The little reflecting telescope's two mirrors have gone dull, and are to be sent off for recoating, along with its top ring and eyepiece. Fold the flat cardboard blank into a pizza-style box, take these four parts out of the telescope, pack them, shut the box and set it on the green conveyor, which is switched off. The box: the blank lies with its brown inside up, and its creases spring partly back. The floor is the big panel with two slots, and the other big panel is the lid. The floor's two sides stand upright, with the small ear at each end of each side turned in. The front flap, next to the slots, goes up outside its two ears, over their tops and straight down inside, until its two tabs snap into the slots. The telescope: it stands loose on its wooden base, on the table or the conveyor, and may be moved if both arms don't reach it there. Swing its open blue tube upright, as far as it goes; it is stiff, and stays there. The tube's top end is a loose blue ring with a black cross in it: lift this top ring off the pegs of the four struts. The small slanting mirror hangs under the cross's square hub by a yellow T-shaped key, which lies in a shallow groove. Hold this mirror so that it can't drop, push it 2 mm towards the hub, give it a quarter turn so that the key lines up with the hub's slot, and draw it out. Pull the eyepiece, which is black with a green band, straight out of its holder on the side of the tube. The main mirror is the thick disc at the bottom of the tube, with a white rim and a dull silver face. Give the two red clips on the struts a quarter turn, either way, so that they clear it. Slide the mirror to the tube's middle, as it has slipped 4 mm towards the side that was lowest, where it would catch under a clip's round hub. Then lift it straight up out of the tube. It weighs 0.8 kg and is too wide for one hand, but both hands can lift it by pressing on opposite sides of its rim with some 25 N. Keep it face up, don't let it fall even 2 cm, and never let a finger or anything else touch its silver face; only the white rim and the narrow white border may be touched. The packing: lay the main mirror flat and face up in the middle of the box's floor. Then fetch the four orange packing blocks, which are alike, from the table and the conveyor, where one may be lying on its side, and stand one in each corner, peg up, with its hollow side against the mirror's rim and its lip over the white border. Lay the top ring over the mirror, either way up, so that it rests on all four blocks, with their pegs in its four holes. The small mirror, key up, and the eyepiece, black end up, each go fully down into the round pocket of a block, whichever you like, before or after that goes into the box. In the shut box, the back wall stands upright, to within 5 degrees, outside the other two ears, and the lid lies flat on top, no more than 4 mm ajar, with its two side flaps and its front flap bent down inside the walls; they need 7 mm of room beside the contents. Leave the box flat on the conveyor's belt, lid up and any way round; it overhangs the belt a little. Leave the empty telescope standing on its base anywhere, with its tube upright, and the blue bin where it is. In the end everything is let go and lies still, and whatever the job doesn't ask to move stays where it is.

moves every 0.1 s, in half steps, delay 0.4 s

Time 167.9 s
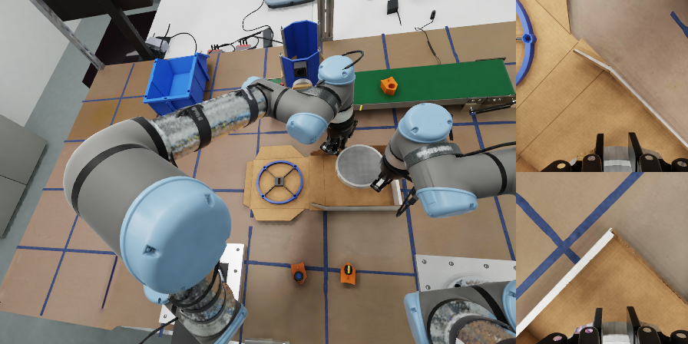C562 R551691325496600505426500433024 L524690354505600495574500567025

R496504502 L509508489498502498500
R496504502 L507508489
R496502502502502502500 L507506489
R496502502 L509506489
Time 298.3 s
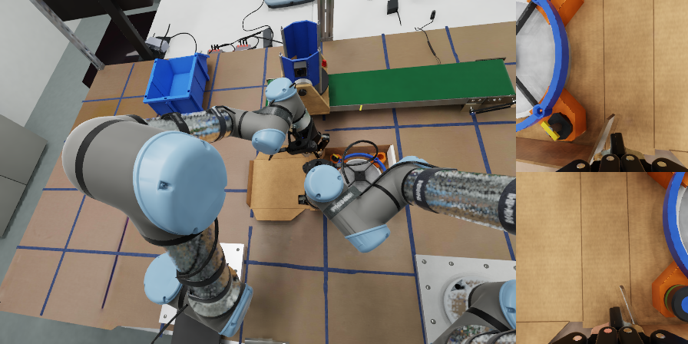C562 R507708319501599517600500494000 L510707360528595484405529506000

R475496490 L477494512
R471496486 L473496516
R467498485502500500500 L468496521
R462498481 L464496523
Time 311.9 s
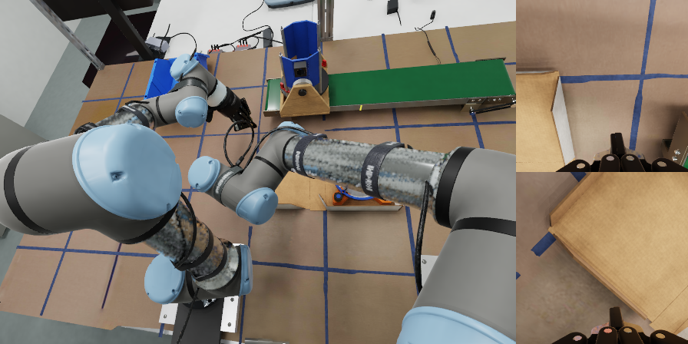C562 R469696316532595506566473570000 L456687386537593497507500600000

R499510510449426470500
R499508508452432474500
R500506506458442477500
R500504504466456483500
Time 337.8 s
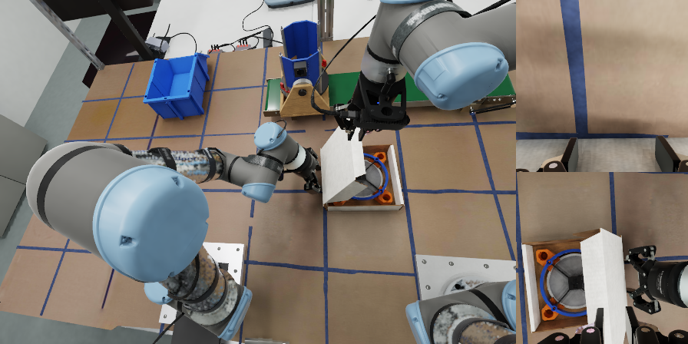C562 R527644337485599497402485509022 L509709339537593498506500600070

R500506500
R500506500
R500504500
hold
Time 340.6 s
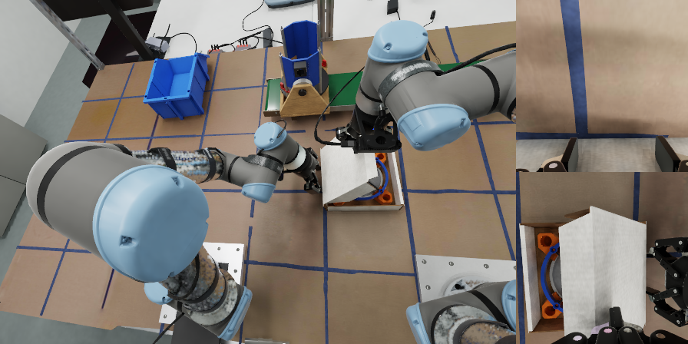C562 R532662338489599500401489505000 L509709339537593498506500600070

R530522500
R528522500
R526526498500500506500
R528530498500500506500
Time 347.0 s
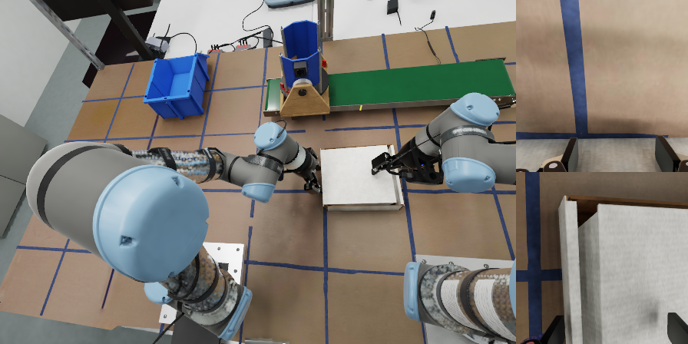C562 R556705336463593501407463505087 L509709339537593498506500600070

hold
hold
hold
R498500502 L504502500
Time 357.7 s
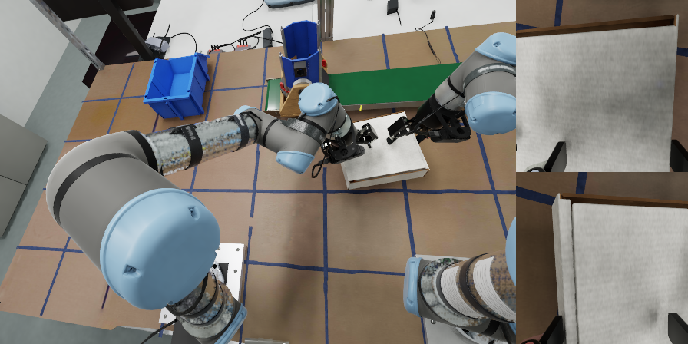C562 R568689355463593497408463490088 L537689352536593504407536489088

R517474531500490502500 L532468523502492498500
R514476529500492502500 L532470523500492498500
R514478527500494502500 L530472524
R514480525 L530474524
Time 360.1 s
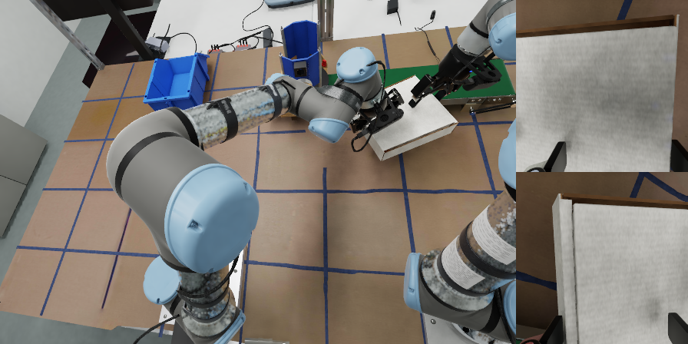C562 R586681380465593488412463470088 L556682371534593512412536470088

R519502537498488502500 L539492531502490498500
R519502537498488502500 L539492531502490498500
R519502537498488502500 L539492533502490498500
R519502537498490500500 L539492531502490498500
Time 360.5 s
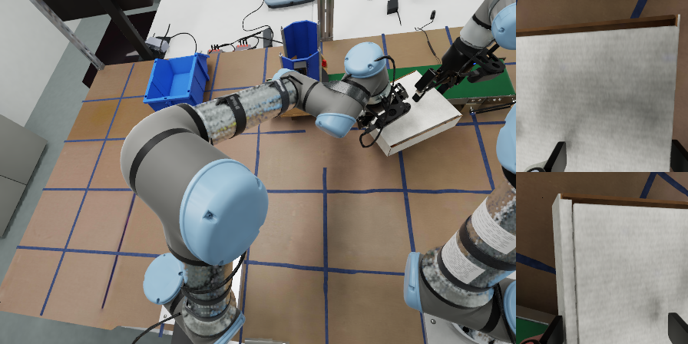C562 R589681385466593487413463466088 L560682374534593513413536465088

R519502537498490500500 L539490533502490498500
R519502537498488500500 L539490533502490498500
R521502536498488502500 L541490533502488498500
R519502535498488502500 L539490531502490498500
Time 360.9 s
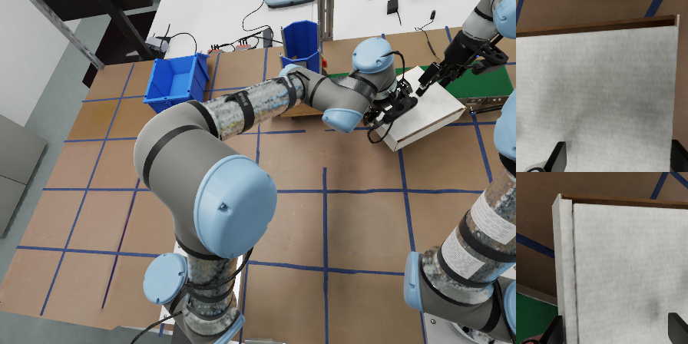C562 R592681390466593485415463462088 L563682378533593515415536462088

R519502535498488502500 L539492531502490498500
R519502535498488502500 L539492533502490498500
R519502537498488502500 L539492533502488498500
R519502535498490502500 L539492533502488498500
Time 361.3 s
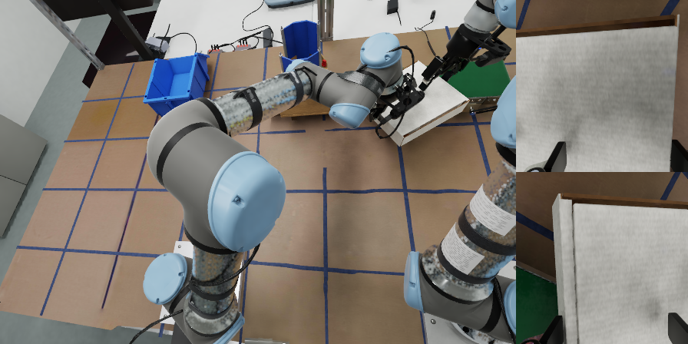C562 R595681395467593484417464458088 L567682381532593516417536458088

R519502535498490502500 L539490533502488498500
R519502535498490502500 L539490533502490498500
R519502537498488500500 L539490533502490498500
R519502535498488500500 L539490533502490498500
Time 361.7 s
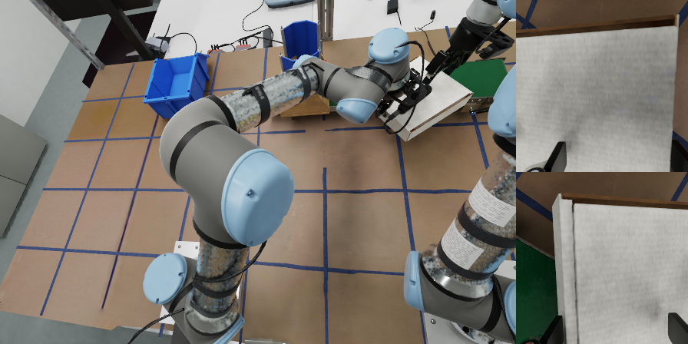C562 R598681400468593482419463454088 L571682385532593518419536454088

R519502535498488500500 L539490533502490498500
R519504535498488502500 L539492533502490498500
R519504537498488502500 L539492535502488498500
R517504535498488502500 L537492533502488498500
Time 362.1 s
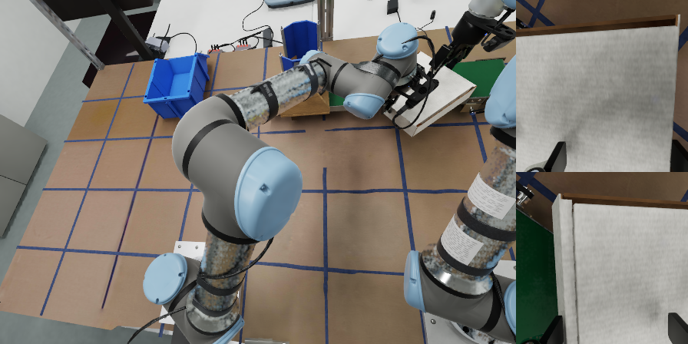C562 R602681405469593481421463450088 L575682389531593519421536450088

R517502535498488502500 L537490533502488498500
R517502533498490502500 L537490533502490498500
R517502531496490500500 L537490533502490498500
R514504529496490500500 L535490531502490498500
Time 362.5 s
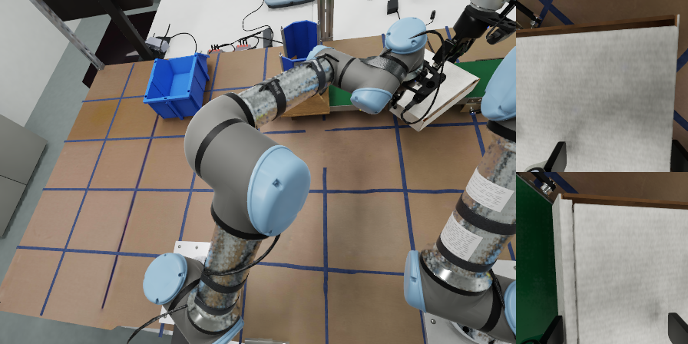C562 R605681410470593479424464446088 L579682392530593521424536446088

R512504523496492500500 L530490528502492498500
R510504521498492502500 L528490526502492498500
R508504519498492502500 L526490524502494498500
R505502518498492502500 L524492522502494498500
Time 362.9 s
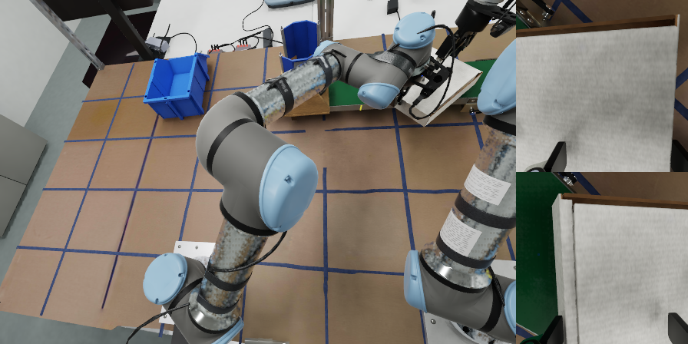C562 R608681415471593478426464443088 L583682396529593522426536443088

R505502516498494502500 L524490520502494498500
R505502514496494502500 L522490520502494498500
R505504512496494502500 L520490518502494498500
R503504510 L519490516
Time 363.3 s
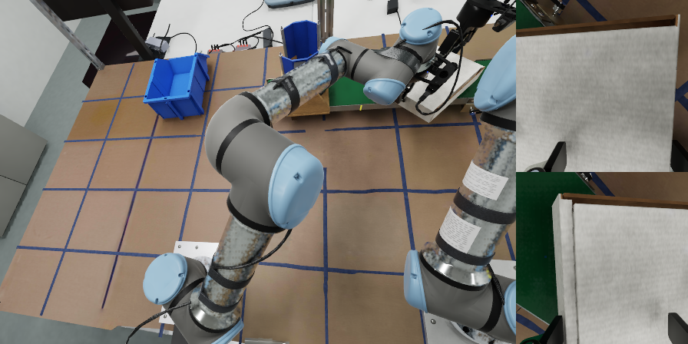C562 R610681418472593477428464441088 L586682398528593523428536441088

R503504508 L517490517
R501504508 L515490515
R500504504498496500500 L515490513504498498500
R498504504 L513492513
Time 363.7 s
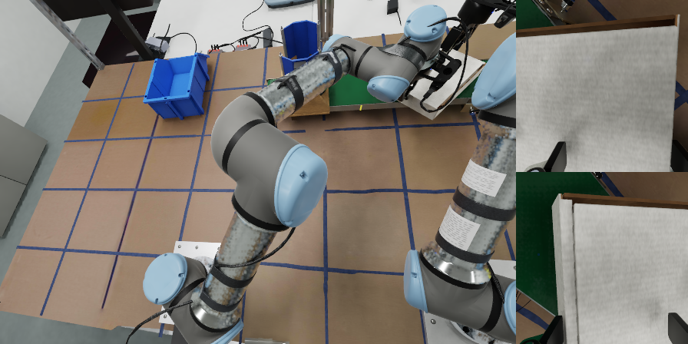C562 R612681420472593476430463439088 L588682400528593523430536439088

R498506502 L511494511
R498508502 L511494511
R496508500 L509496511
R496508500 L509496511
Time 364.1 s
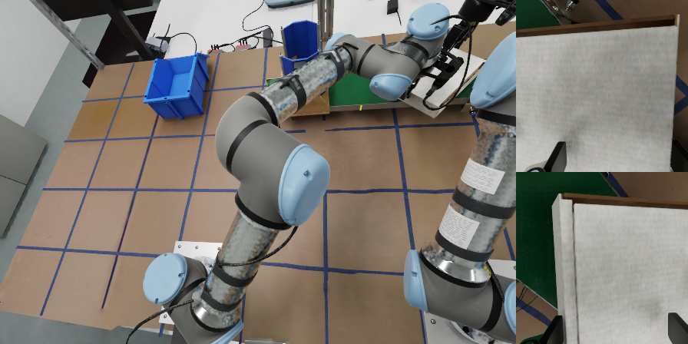C562 R613681422472593476430464438088 L589682401527593523430536438088

R496508500 L509496509
R496508500 L509494509
R496508500 L509494509
R496508500 L509494511
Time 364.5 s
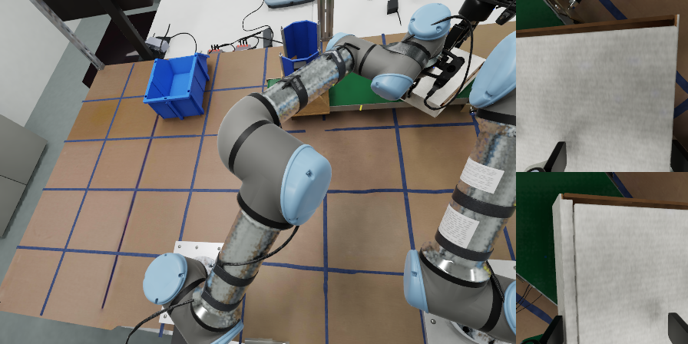C562 R613682423473593476431464438088 L590683402527593524430536438088

R496508500 L509494511
R496508500 L509496511
R496508500 L509496511
R496508498 L509494509
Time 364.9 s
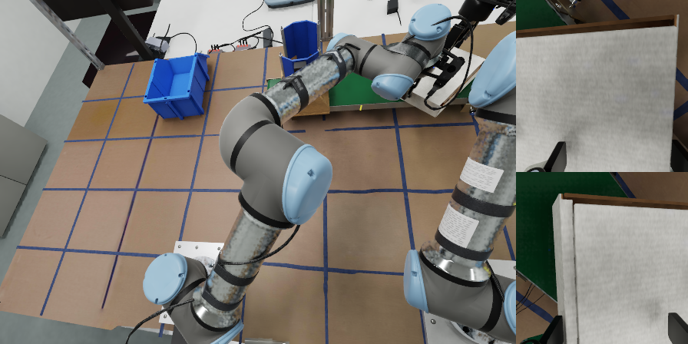C562 R614682423473593476431464438088 L590683403527593524430536438088

R496508496 L507494507
R494506497 L507492507
R494504495 L504492506
R494504495 L504490506
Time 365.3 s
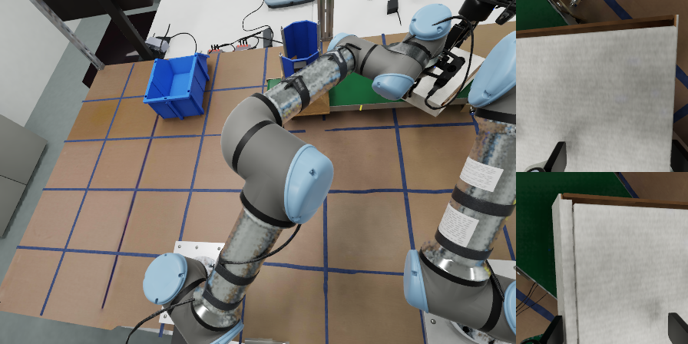C562 R614683424473593476431464438088 L591684403527593524430536438088

R492504495 L504490506
R492504495 L504490506
R492504495 L504490506
R492504495 L504490506
R492504495 L504490506
R492504495 L504490506
R492504495 L504490506
R492504495 L504490506
R492504495 L504490506
R492508495 L504494506
R492512495 L504498506
R492514495 L504500506
R492514495 L504500506
R492516495 L504500506
R492514495 L504500506
R492514495 L504500506
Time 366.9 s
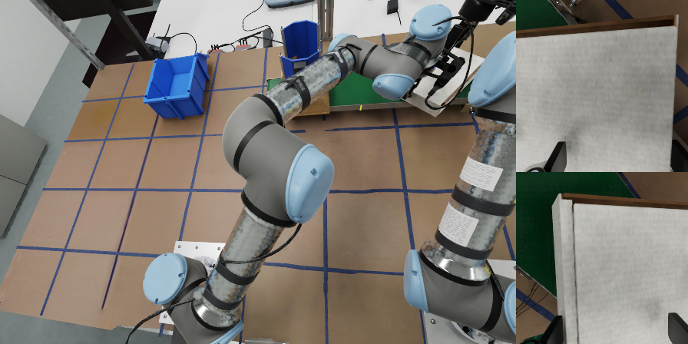C562 R614683424473593476431464438088 L591685403527593524430536438088

R492516495 L504502506
R494514495 L502502504
R494514495 L502500504
R494512495 L502502502
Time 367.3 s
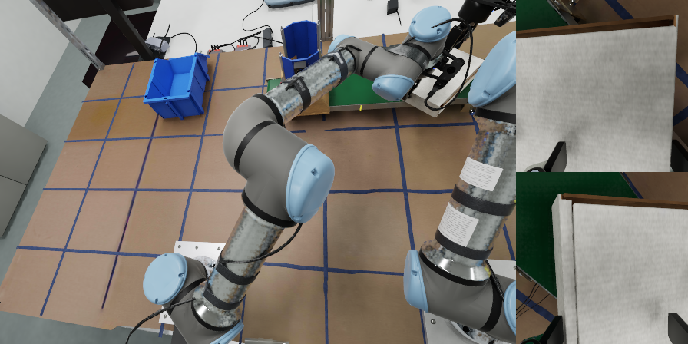C562 R615685424473593476431464438088 L591686404527593524430536438088

R494512495 L500504500
R494510495 L500504500
R496510496 L494498497
R500508500 L496496496
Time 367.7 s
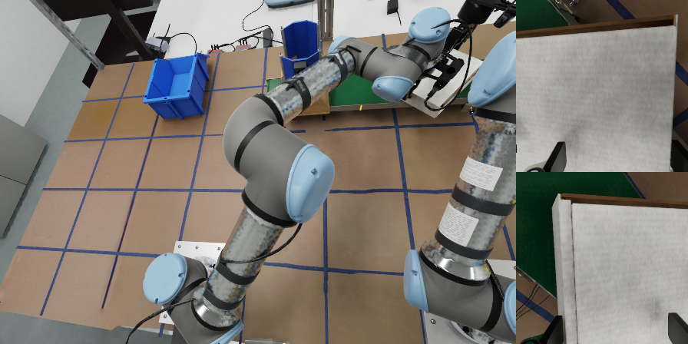C562 R615686424473593476431464438088 L591686404528593525431537438088

R500508500 L494494495
R502506502 L494494495
R504504504 L494494495
R506504503 L494494495
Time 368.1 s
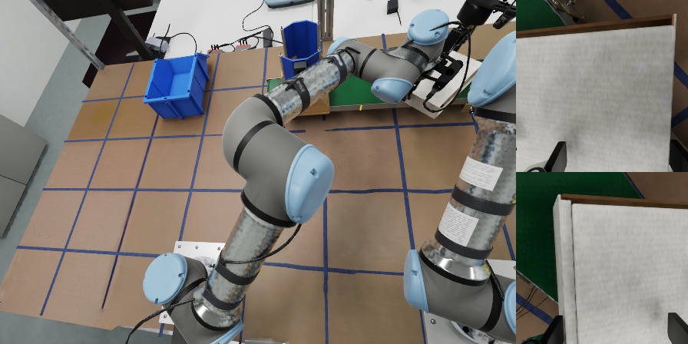C562 R614686424473593476431463438087 L591686403528593525431537438088

R506504505 L494494495
R506502503 L496494496
R504502504 L498494496
R504502502 L498494498
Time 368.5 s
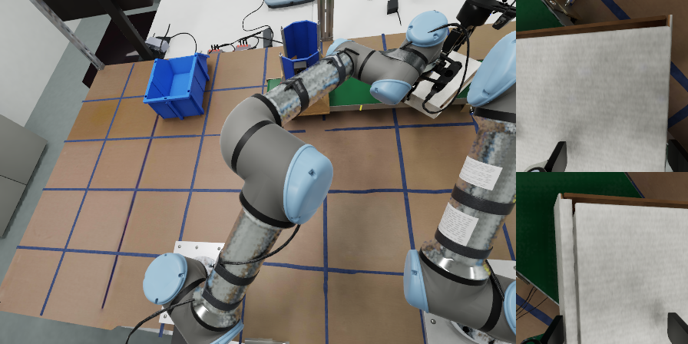C562 R614687424473593475431463438087 L590686402528593525431537438088

L500494500
L500494500
L500496500
hold
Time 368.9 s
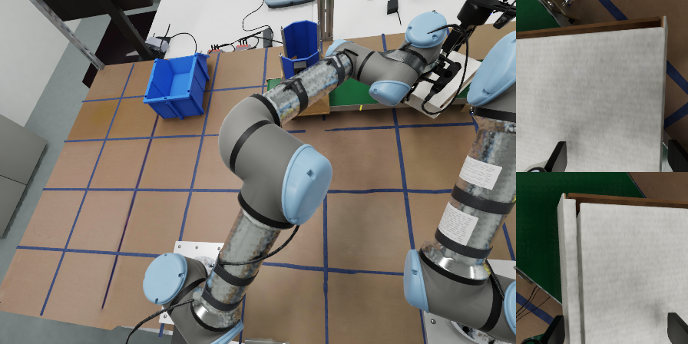C562 R615687425472593475431463438087 L589686402528593525431537438088

hold
hold
hold
hold
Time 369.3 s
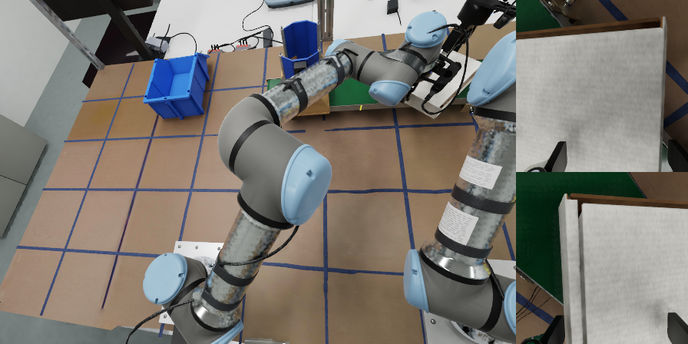C562 R615687425472593475431463438087 L589686402528593525431538439088

R502494502 L496494496
R504486504 L491486493
R504484506 L489484491
R504482506 L489482491
R504484504 L491484493
R504484504 L494484495
R502476502 L492478495
R502470502 L491470493
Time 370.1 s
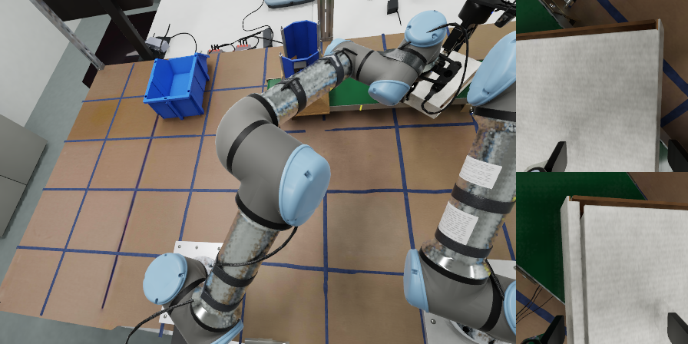C562 R616686425472593475431463438087 L589684401528593525431538439088

R502462502 L489464491
R502458502 L489458491
R502456502 L487456489
R502454502 L487454489
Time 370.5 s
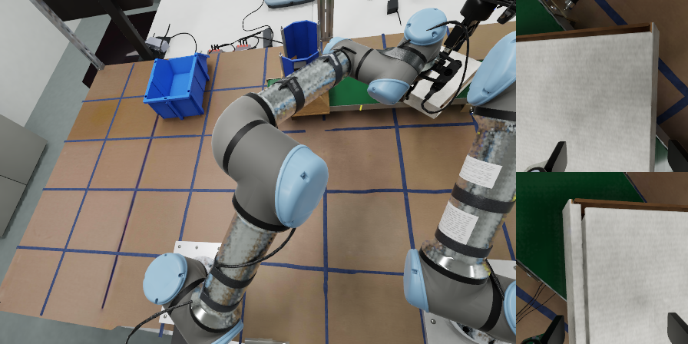C562 R616684425472593475431463438087 L588682400528593525431538439088

R500462502 L489462491
R500460502 L489462491
R500460500 L489462491
R500458500 L489460491
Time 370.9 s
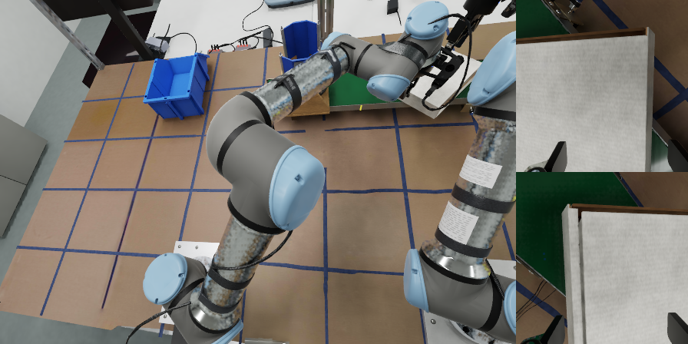C562 R616679426472593475431463438087 L587677399528593525431538439088

R500456500 L487456491
R502454502 L487456489
R502452502 L487454489
R502460502 L489462491
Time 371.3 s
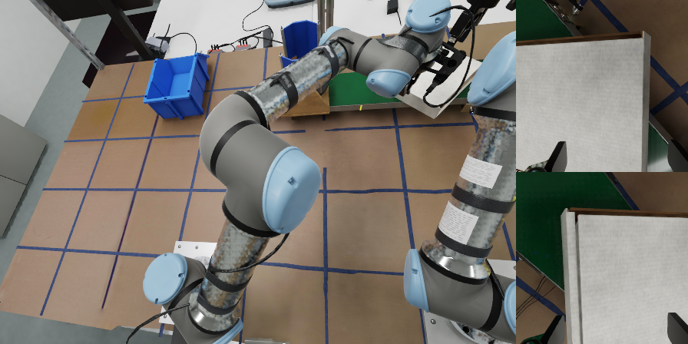C562 R617674426472593475431463438087 L585672398528593525431538439088

R500474500 L492474495
R500484500 L496484496
R500492500 L498492498
R500496500
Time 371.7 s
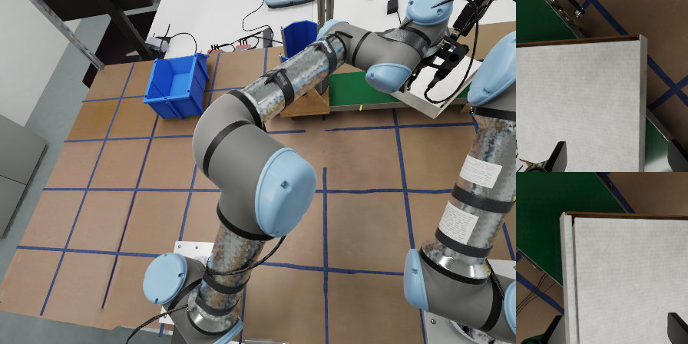C562 R617669426472593475431463438087 L584667397528593525431538439088

hold
hold
hold
hold
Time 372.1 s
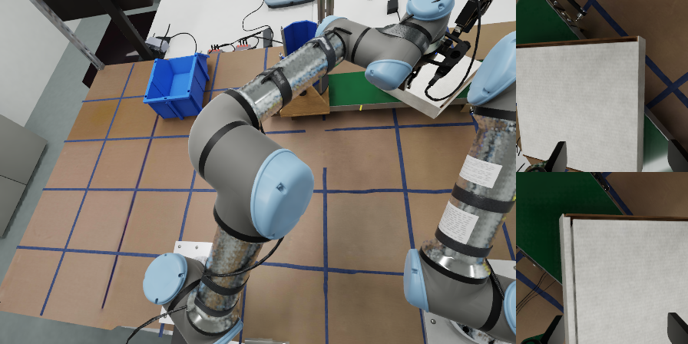C562 R617667426472593475431463438087 L583665396528593525431538439088

hold
hold
hold
hold
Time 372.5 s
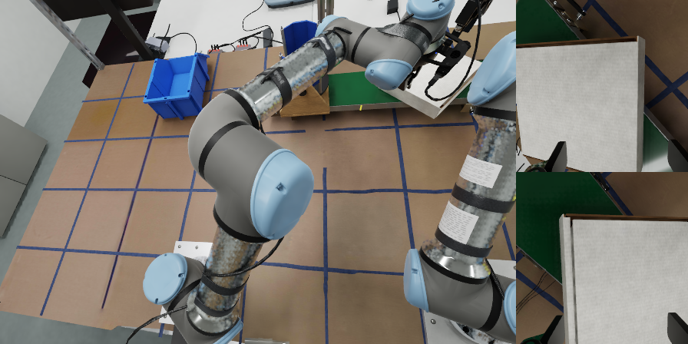C562 R617667426472593475431463438087 L583664396528593525431538439088

hold
hold
hold
hold
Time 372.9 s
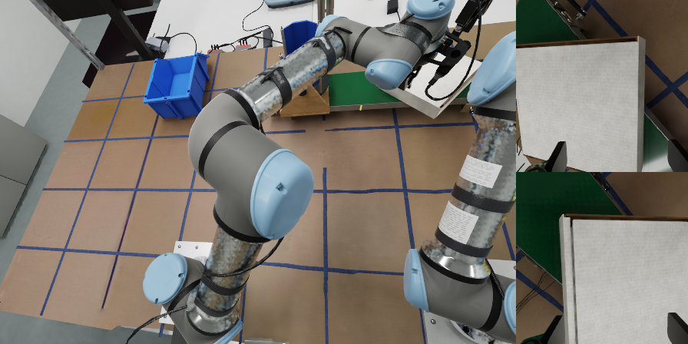C562 R617667426472593475431463438087 L583664396528593525431538439088

hold
hold
hold
hold
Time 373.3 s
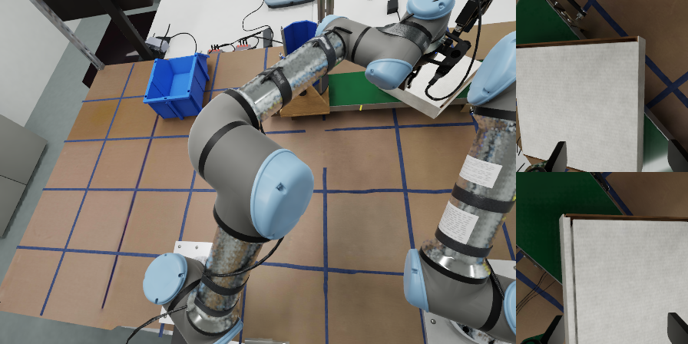C562 R617667426473593475431463438087 L583664396528593525431538439088

done
